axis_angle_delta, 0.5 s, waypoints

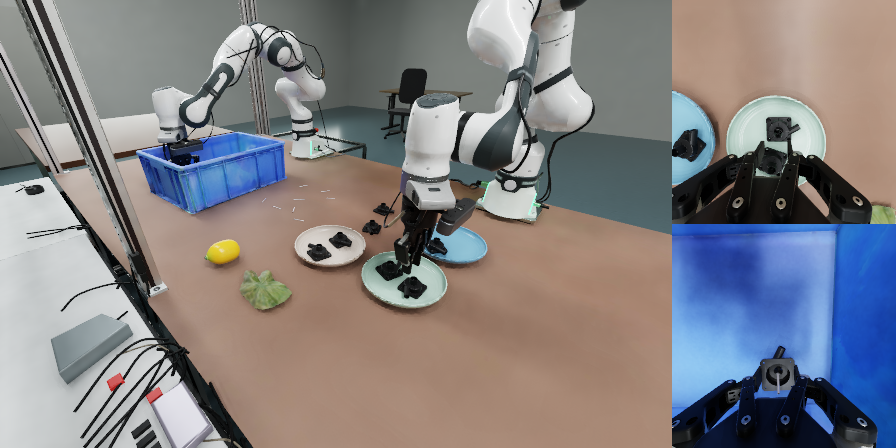R 648 -544 40, 1 0 -100, 100 8 1, 54. L 568 463 67, 1 0 -100, 100 -1 1, 40. Camera 1082 696 479, -64 -59 -49, -67 74 0

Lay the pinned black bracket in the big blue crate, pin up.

right position: 0.1 -0.6 -0.8; rotation: 0.17 0.83 -0.53 0.8; gripper: 1.3
left position: -0.1 0.2 -1.3; rotation: -0.10 0.99 0.09 0.6; gripper: 4.0
